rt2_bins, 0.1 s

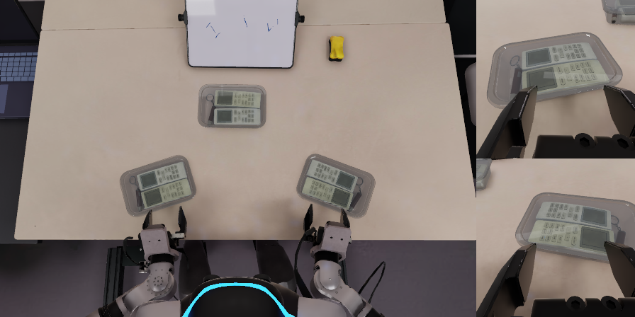R 188 -203 64, 89 -17 -43, -18 -98 2, 65. L 193 172 63, 90 7 -44, 7 -100 -2, 66. Camera 153 -13 846, 21 1 -98, -2 -100 -2

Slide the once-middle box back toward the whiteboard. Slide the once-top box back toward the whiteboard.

0 126 127 128 129 127 125 60 126 129 128 127 128 131 61
